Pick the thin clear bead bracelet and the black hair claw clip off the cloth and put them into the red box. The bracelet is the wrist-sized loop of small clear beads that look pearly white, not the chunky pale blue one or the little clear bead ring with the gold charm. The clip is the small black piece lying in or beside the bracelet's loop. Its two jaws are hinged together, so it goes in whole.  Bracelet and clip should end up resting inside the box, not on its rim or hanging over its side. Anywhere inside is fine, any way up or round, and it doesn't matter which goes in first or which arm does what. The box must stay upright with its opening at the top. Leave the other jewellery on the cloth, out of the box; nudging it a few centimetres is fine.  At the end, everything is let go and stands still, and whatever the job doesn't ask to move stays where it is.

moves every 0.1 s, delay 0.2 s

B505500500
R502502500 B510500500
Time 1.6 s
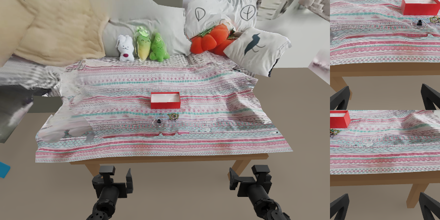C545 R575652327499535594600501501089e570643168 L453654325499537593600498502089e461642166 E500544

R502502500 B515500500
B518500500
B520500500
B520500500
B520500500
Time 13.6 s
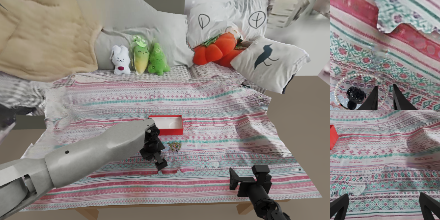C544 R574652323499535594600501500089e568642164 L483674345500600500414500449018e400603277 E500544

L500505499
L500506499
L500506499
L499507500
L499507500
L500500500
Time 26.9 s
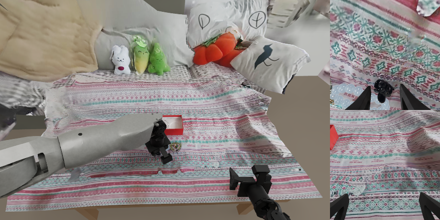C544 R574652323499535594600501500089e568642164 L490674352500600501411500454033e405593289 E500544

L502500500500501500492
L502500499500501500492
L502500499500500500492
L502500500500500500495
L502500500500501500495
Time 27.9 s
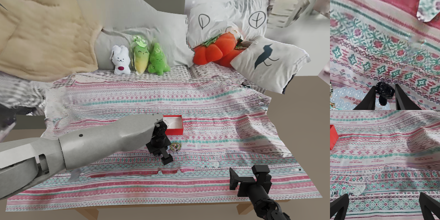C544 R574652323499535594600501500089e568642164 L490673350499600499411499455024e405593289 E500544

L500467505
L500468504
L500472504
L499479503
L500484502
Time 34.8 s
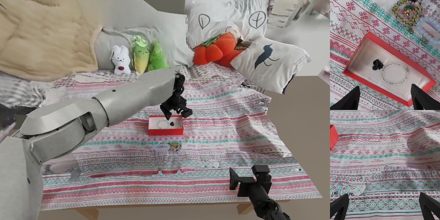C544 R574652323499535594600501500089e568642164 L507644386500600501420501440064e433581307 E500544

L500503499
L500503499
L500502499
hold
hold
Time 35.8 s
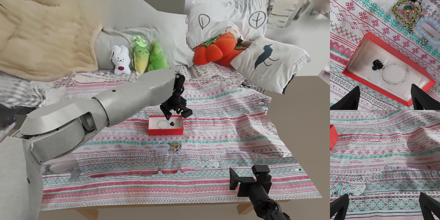C544 R574652323499535594600501500089e568642164 L507644386500600501420500440064e433581307 E500544

hold
hold
hold
hold
hold
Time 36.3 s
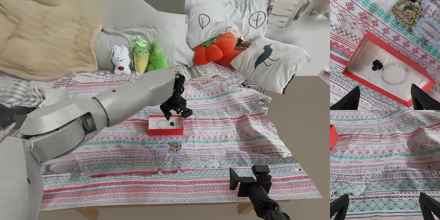C544 R574652323499535594600501500089e568642164 L507645385500600501420500440064e433581307 E500544

done
